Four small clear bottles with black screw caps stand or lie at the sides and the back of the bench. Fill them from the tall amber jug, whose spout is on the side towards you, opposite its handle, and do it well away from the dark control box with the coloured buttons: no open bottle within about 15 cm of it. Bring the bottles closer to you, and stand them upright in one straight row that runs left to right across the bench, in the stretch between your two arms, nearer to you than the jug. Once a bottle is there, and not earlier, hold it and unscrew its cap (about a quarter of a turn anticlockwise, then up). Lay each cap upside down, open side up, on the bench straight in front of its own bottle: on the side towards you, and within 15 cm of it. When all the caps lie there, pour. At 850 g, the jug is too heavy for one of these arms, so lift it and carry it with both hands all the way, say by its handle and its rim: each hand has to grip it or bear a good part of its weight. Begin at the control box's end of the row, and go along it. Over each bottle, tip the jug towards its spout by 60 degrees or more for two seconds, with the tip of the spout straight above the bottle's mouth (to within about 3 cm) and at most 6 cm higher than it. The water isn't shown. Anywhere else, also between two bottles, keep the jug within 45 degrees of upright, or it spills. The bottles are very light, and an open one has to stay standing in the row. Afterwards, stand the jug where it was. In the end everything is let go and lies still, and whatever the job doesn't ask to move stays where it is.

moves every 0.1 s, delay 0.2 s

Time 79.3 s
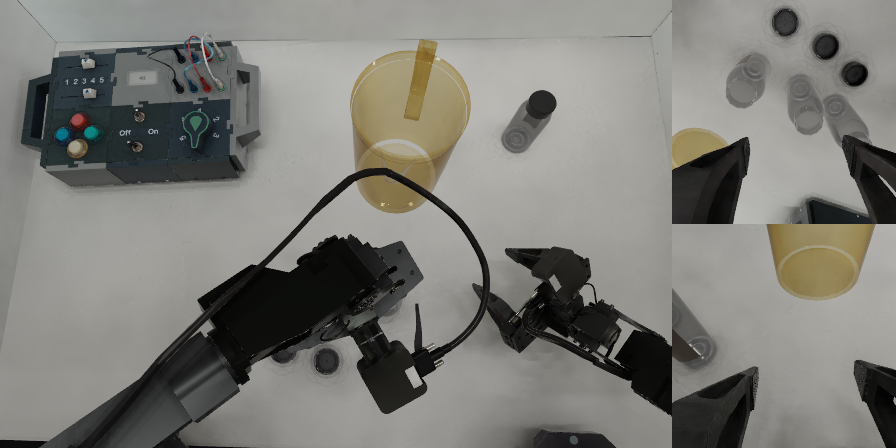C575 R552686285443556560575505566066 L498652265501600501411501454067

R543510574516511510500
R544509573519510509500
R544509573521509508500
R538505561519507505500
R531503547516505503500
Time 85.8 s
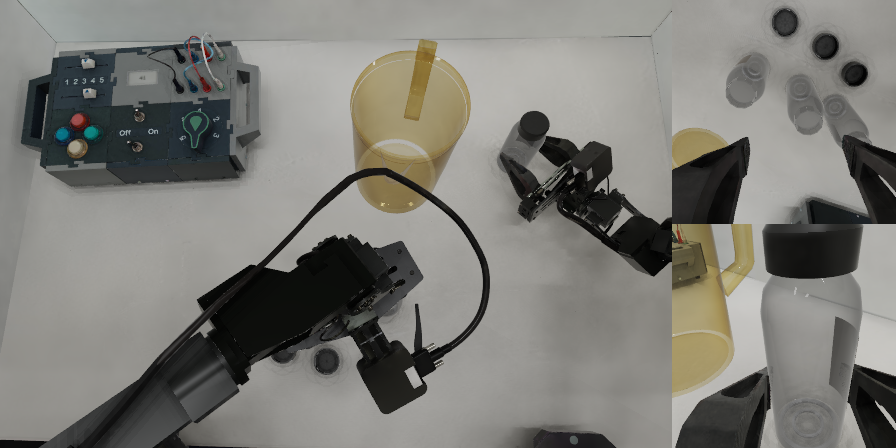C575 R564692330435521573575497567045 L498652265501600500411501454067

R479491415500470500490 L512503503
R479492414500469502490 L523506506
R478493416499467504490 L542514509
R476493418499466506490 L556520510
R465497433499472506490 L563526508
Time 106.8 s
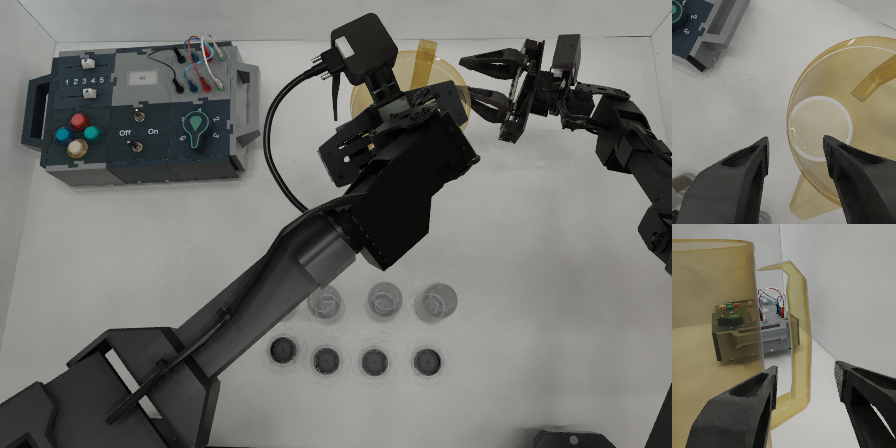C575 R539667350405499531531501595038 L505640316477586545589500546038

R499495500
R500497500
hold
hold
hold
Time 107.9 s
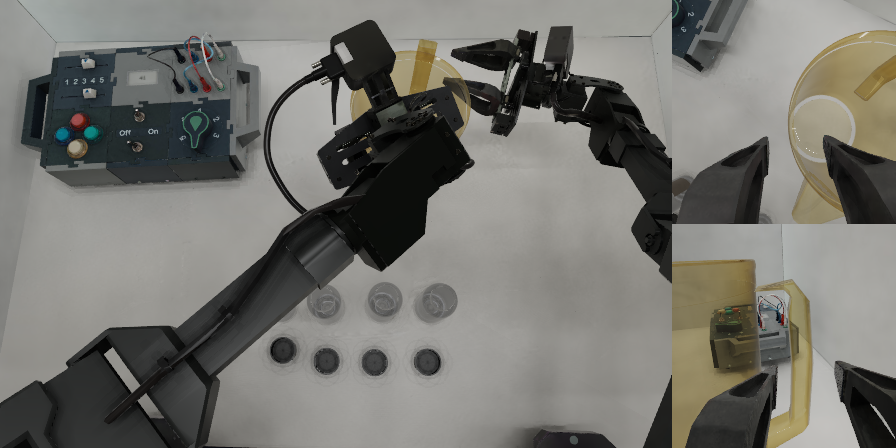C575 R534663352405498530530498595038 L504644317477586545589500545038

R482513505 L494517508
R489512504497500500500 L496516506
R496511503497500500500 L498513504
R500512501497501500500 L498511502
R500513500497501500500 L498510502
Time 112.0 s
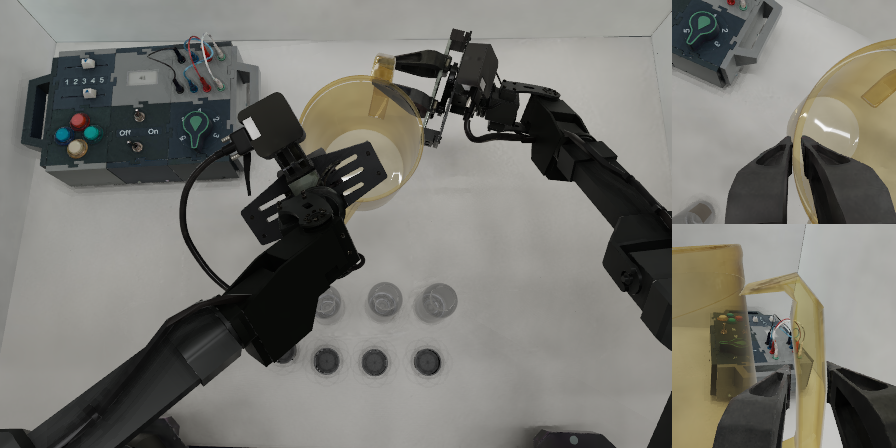C575 R508651342405500532531476592020 L484646306483576563589484543006

R467473465520501495490 L461508470521503493495
R467477464520502495490 L461511470520503493495
R472478467521501495490 L468514474521503494495
R477480469521500495490 L474516479521503494495
R485475474523500494490 L484514485522503494495
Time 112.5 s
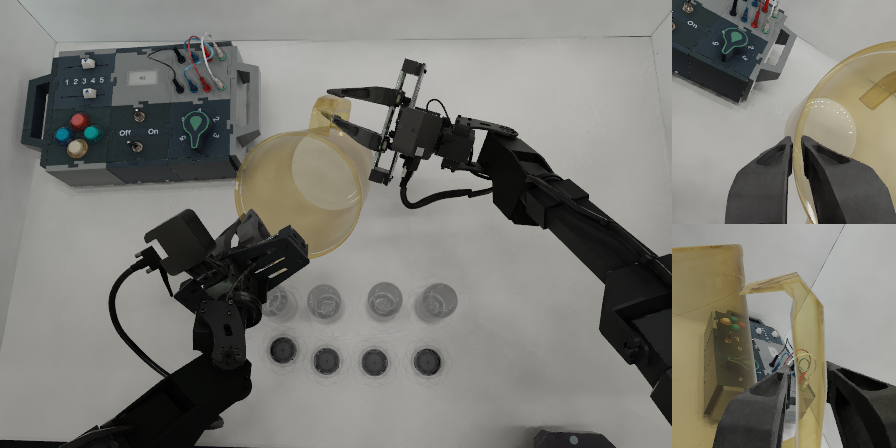C575 R491644327406500535530449581021 L467650292492556582586462534006

R489470476524499494490 L490511490523502494495
R491463476525499493490 L495505493524501495495
R491458475525499493490 L496501493524501495495
R489456471525498493490 L495498492523501495495
R487456467525498494490 L494498490523501495495
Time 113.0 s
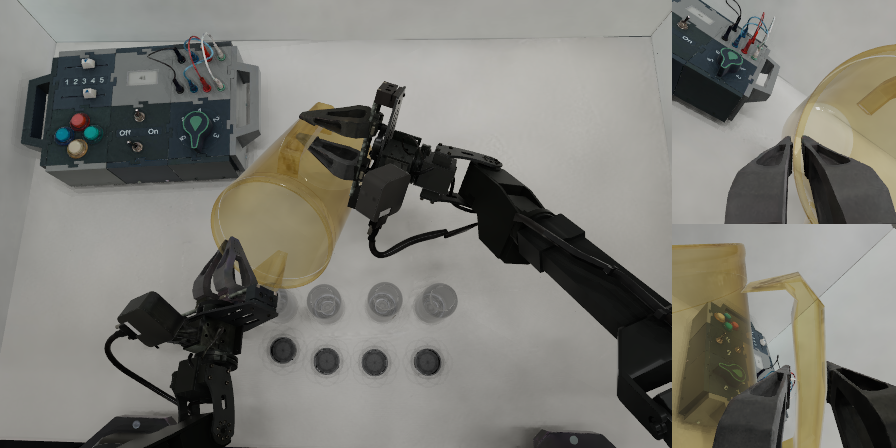C575 R485636317407501536523423560021 L462655286499527596580442517006

R488464469522497495490 L494500490519501496495
R489470473518497497490 L494500492515500498495
R491478482511497499490 L495501495508500500495
R493483489506498501490 L495502496503500501495
R494488492503497502490 L495503497
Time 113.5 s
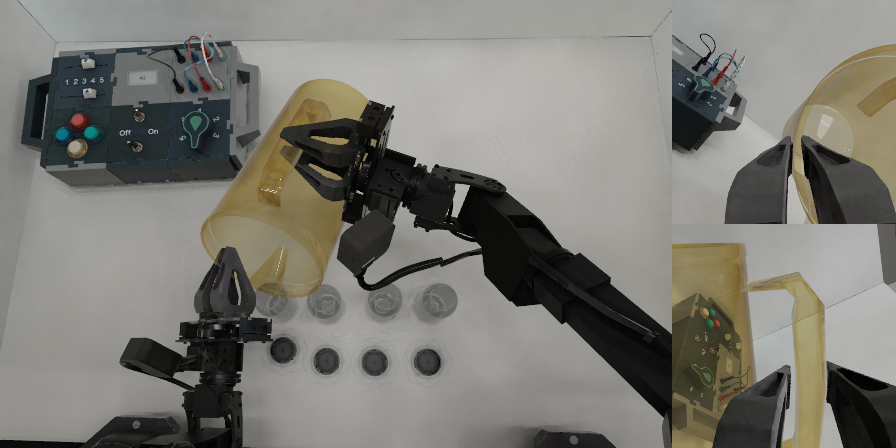C575 R482625307407501537513407535021 L461654283500498600573432498006

R495488493503497502490 L495503497
R495487493503497502490 L495503497
R495487493503497502490 L495503497
R495488494503497502490 L497503498
R496489495502498502490 L498503499
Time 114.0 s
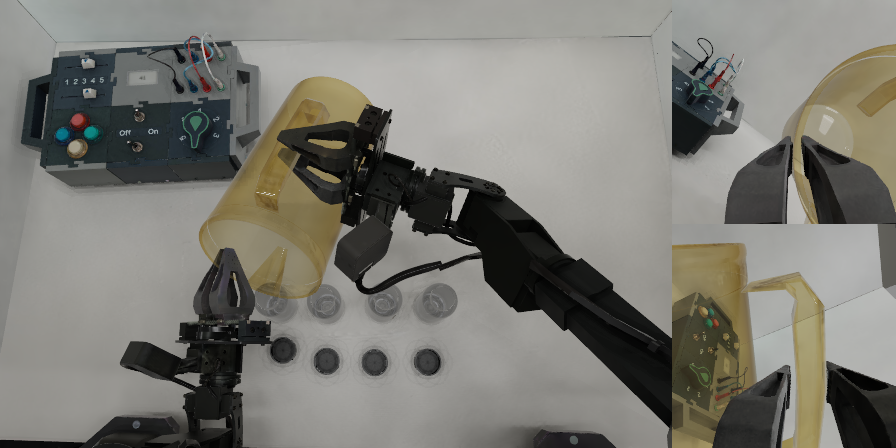C575 R482624306407501537512407534021 L461654283500496600573432497006

R497490496502498502490 L498503499
R497490497 L499503499
R497491498 L499502500
R498492498 L500503500
R498492499
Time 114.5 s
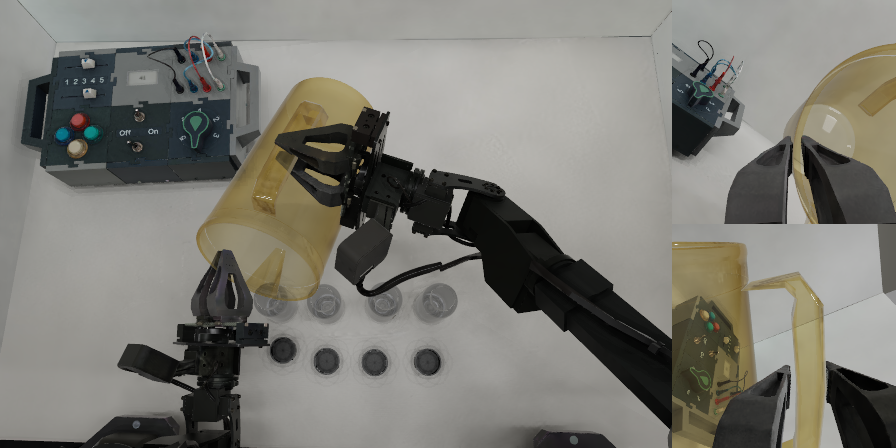C575 R482624305406501535512406533021 L460654282500495600573432496006

R498493499
R499493500
R500495501
R500495502
R500496501
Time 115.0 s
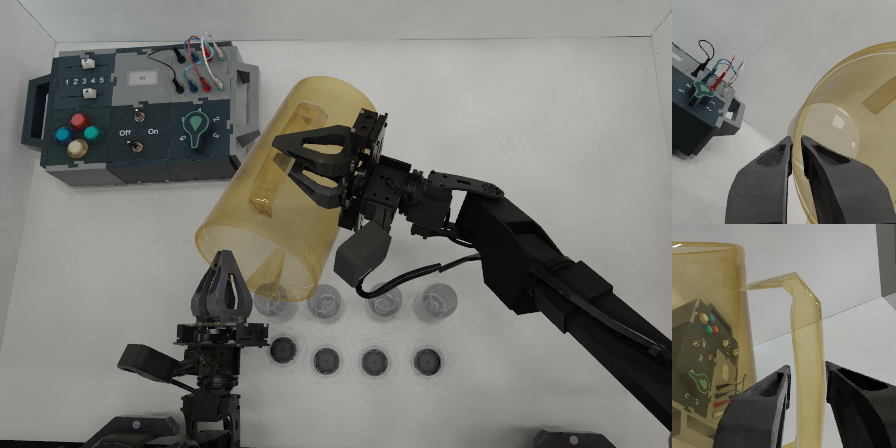C575 R481623304406500534512406532021 L460654282500495600573432497006

R500496501
R501496502
R501496502
R501497501
R501497501
R501498501
R501498502
R501498501
R501498501
R501499501
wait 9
R503504507496501502490 L500502502495500503495
R505510513492501503490 L501503504491500504495
R509520523485501505490 L501505506484500506495
R510532531480500507490 L501509508478499508495
R512543534476500507490 L501510509476499510495
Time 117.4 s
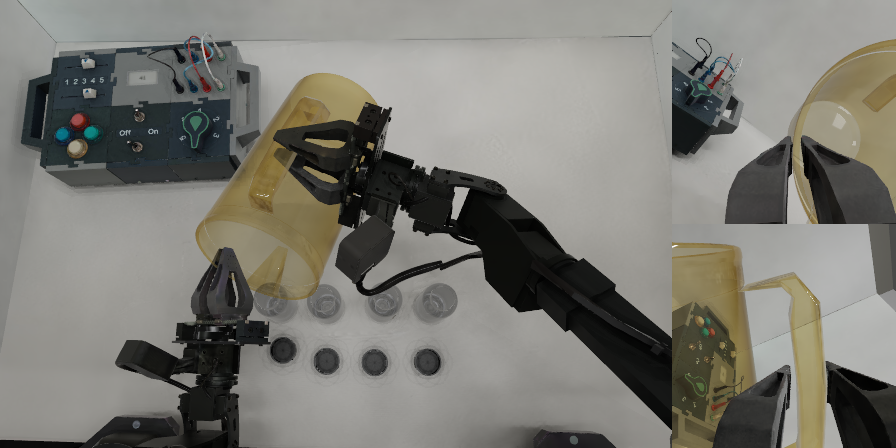C575 R482622305406498535515408536021 L461652283501500600574433499006

R512547532475500507490 L501511508475500509495
R511545528475500506490 L502506507475500509495
R510543525475499506490 L503500506475500508495
R519535519479500504490 L512496504479499506494
R526530513482500503490 L522494502483500504494
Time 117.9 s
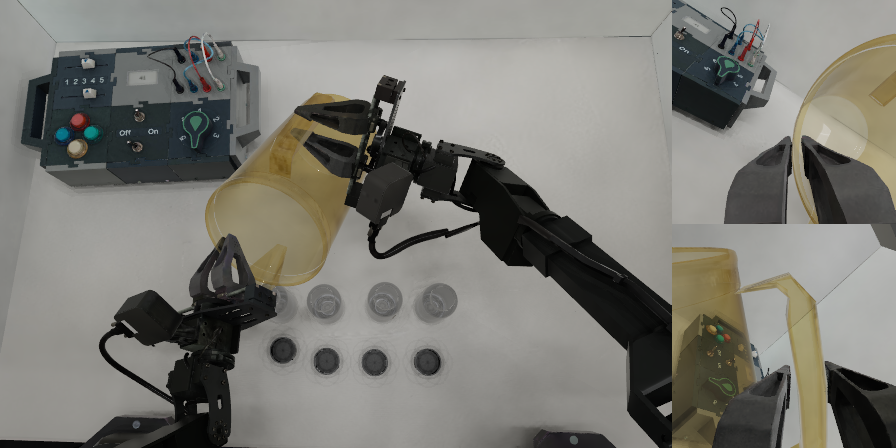C575 R485632317406496535526426562021 L462653287498532595583448519007

R540525507488500501490 L536497499490500502494
R549525503492500499490 L545501497495499500494
R547523497498500496490 L543508496502500499494
R540519494502501494490 L536511495507500498494
R525508488510502492490 L522510494514501496494
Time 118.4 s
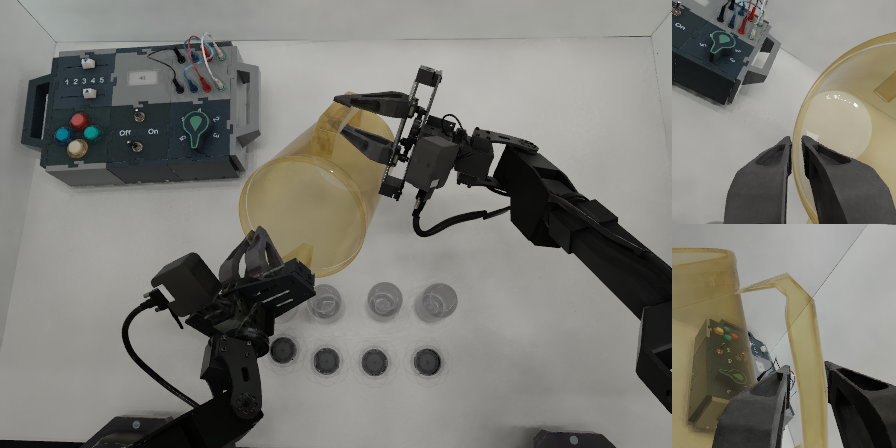C575 R497635321406495533529437572021 L473651288495547588585456528007

R514500484514503491490 L511509493518502495494
R504492480517503490490 L503504492521502495494
R500489477517503490490 L499501490522501495494
R498487475517503490490 L498499489522501495494
R498487474517503490490 L497499489522501496494
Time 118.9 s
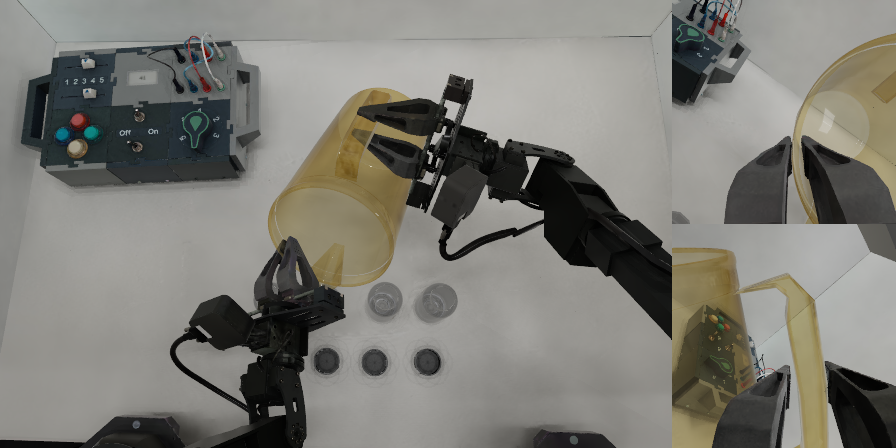C575 R502629314405495532522419554021 L480654286499525597579441516007

R499493479513503491490 L497500490517501497495
R500498484510503493490 L497501491513501499495
R504506494504504496490 L498503494507501501495
R506511501500504497490 L498504496502500503495
R507514505497504498490 L499505497499500503495
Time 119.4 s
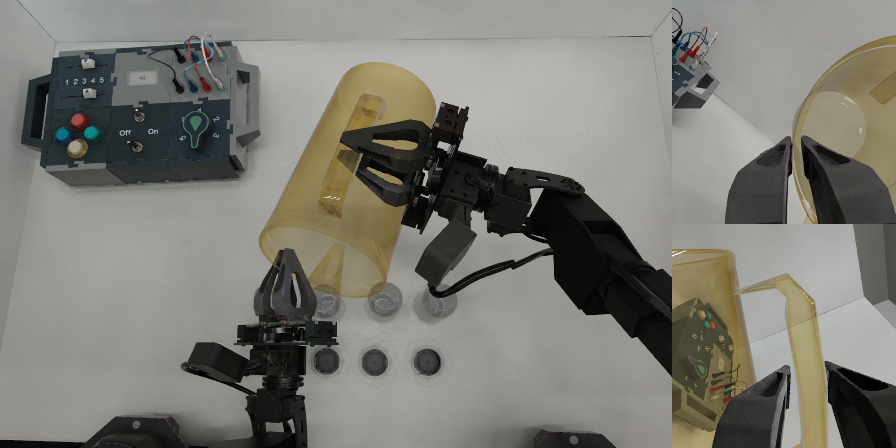C575 R498619302405497531513406531021 L480653282500497600572430498006

R506513505497503498490 L499504497499500503495
R507513505497503498490 L499504497499500503495
R507514505497503498490 L499505498499500503495
R506512505497503499490 L499504498499500503495
R505509504498502499490 L499504498
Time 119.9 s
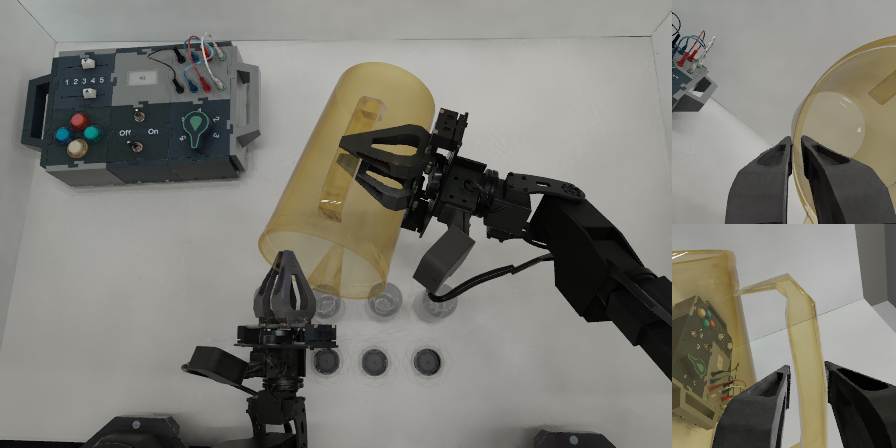C575 R498619302405497532513405530021 L480653282500495600572431497006

R503508503 L498503498
R502506502 L498503498
R502505503 L498503499
R501504503 L498503499
R501504503 L498503499
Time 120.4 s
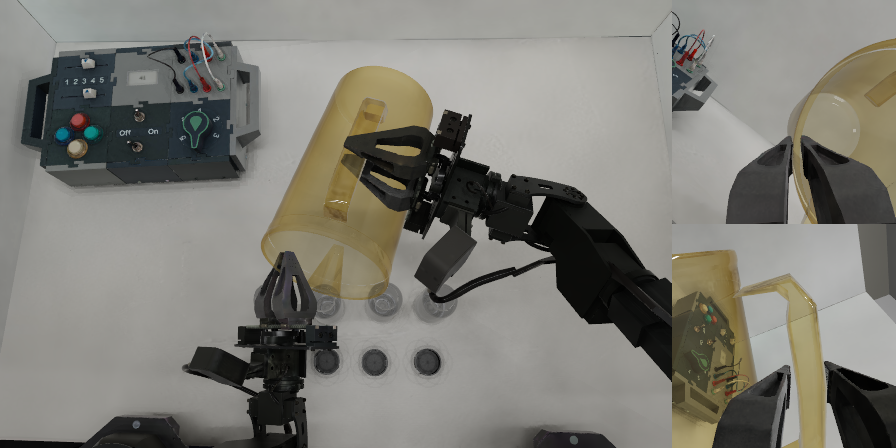C575 R499621302406498534513406531021 L480653282500495600572431496005

R501504502 L498503499
R501503502 L498503499
R501503502 L498502499
R501503501 L498502499
R501502501 L498502499
L498502499
L498501499
L498501499
L498501499
L498501499
L498501499
L498501498
L498501499
L498501499
L498501499
R503506507496500501490 L498501500496500504496
R505510513492500503490 L499502502491500505496
R507518521485500506490 L500502505485500507496
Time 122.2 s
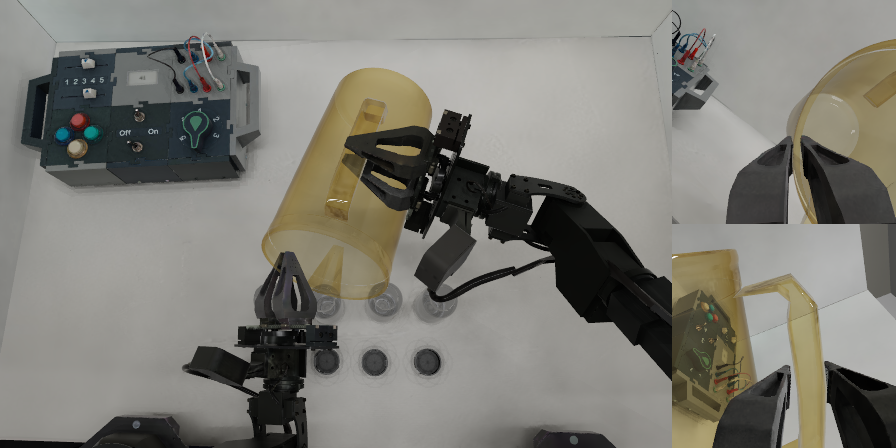C575 R500622303406499534513406532021 L480654282500496600573431497005

R508523527481499507490 L501501507481500507496
R509527528479499508490 L503502508478500508496
R509528527478499509490 L504501508478500507496
R509525524478500509490 L505496507478500507496
R508521521479499508490 L506491506478500506496
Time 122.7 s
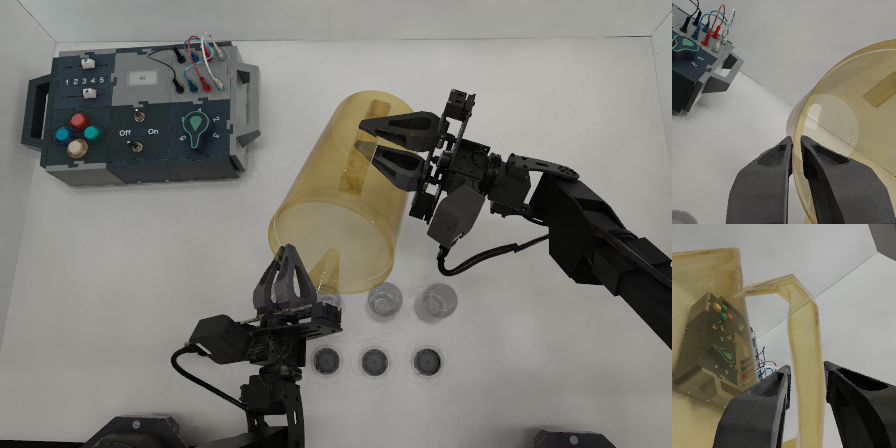C575 R503633313406499535521419555020 L480655285499522598581443513005

R518512516483499507490 L517488505482500504496
R527506512487499505490 L527487504486499502496
R540501507493500503490 L541490503493499500496
R549499505497500501490 L551494503497500499496
R545498500502500499490 L547500500503500497496
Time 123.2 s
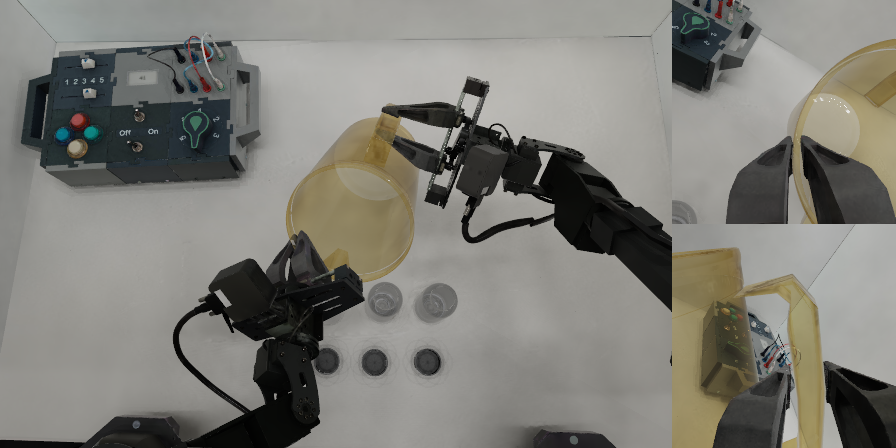C575 R511640320406499535528439574020 L486653288495547588587458527005

R537496497506500498490 L540503498507500496496
R520489490513500495490 L524506495514500495496
R508481484518500493490 L513506493519500493496
R499472477521501492490 L506500490523501492496
R495467473522501492490 L502495489524501492496
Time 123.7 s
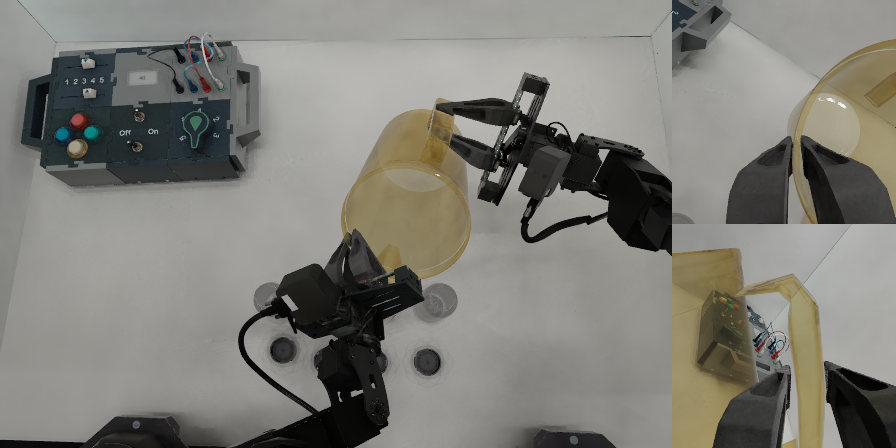C575 R525639320406498534526431568020 L501655288497539592584451524006

R491465470522501492490 L499492489524501493496
R489465468522500491490 L497493488523501493496
R490472472518500493490 L498494489519500494495
R491478476514500495490 L498495490515500495495
R494487485508501497490 L499498492509500498495
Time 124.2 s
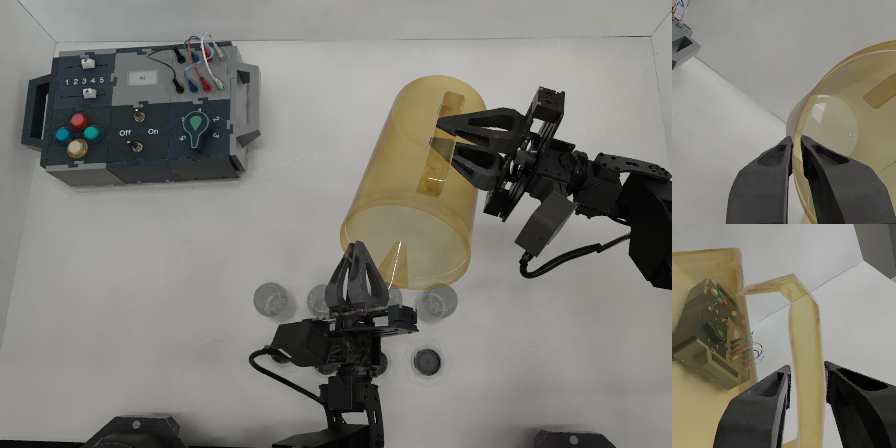C575 R523626309406499534516410541020 L501655285500507600576435504006

R496492491504501499490 L498499495504500500495
R498495495 L499499496
R497495496 L499499497
R497495496 L499500497
R497495496 L499500497
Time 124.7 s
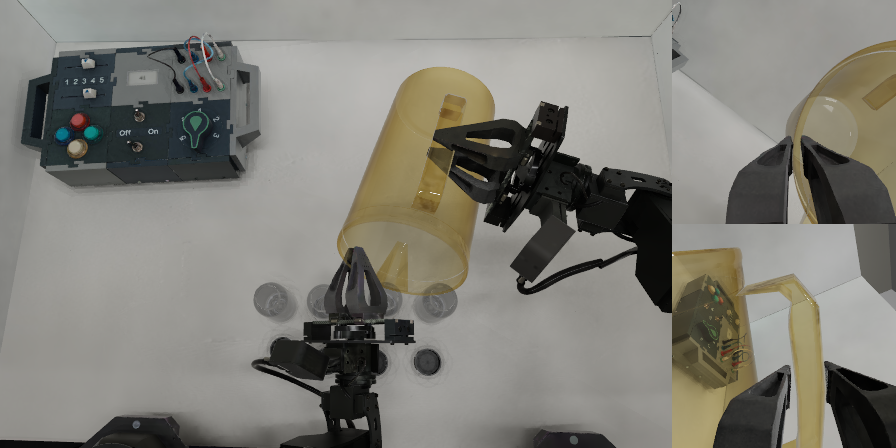C575 R522623305406499534512406532020 L501654283500497600574432498006

R497495497 L499500497
R497495497 L499499497
R497495497 L499499497
R497495497 L499499497
R497495497 L499499497
R497495496 L499499497
R497495497 L499499497
R497495497 L499499497
R497495496 L499499497
R497495496 L499499497
R497495496 L499499497
R497495496 L499499497
R497496497 L500499497
R497495498 L500499497
R497497498 L499500497
R498497499 L499500497
R497498498 L499500497
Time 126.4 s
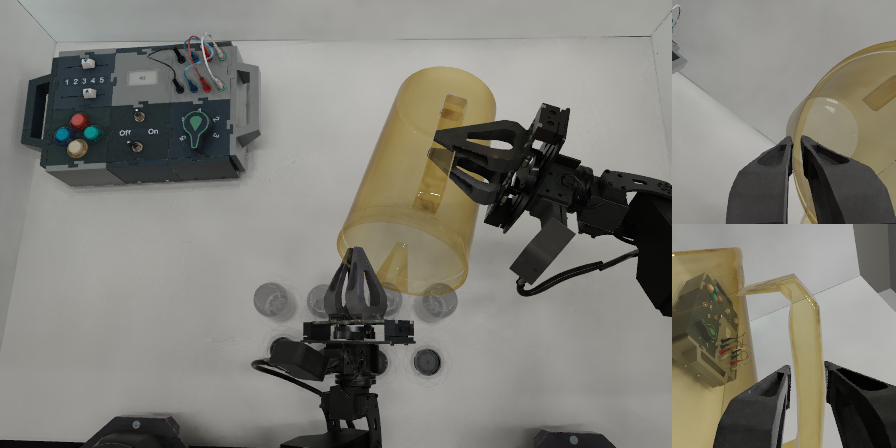C575 R522622304406499535512406532020 L501654283500496600574432497006

R500503505496499502490 L500501499496500502495
R502508511492499503490 L501501500492500503495
R506519521484499506490 L502503503485500505495
R509527529479499508490 L503504506479500507495
R510533531476499509490 L504505507477501508495
R511535530476499509490 L505504507476500508495
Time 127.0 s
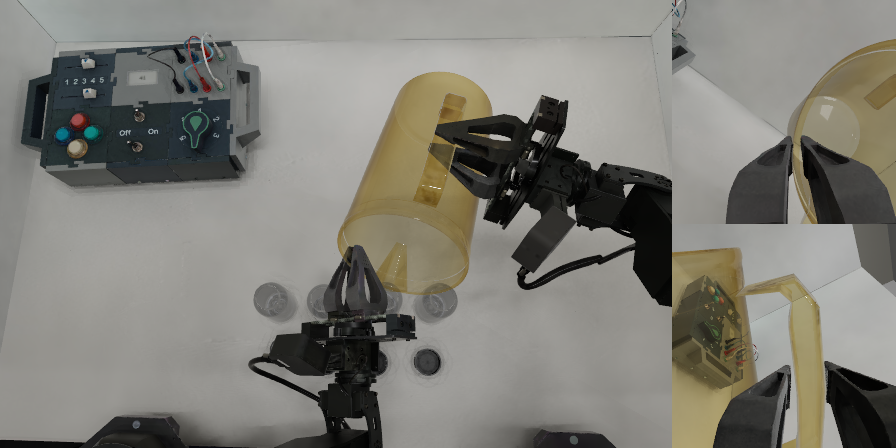C575 R523626308406499535516410541020 L501654284500507600577436504006

R510533526476499509490 L505500506477500508495
R510529523476499509490 L506495505477500508495
R517521517480498507490 L515491503481501506495
R525516512484498506490 L524489501484501503495
R539510505490498503490 L539492498491500501495
